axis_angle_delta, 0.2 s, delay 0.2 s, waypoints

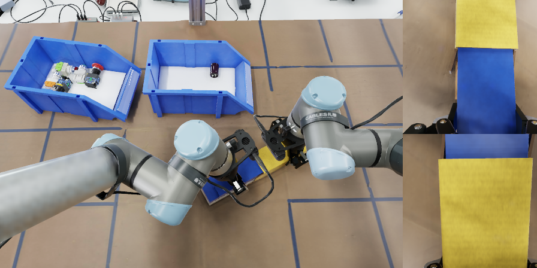R 450 -242 21, 0 1 -100, 89 46 0, 68. L 375 -98 36, 5 -36 -93, -88 -45 12, 63. Camera 152 2 771, 44 -1 -90, -2 -100 0

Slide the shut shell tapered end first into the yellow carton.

right position: 0.0 0.0 0.0; rotation: 0.09 0.33 0.94 0.4; gripper: 5.0
left position: 0.2 -0.6 0.0; rotation: 0.07 0.19 0.98 0.5; gripper: 4.7
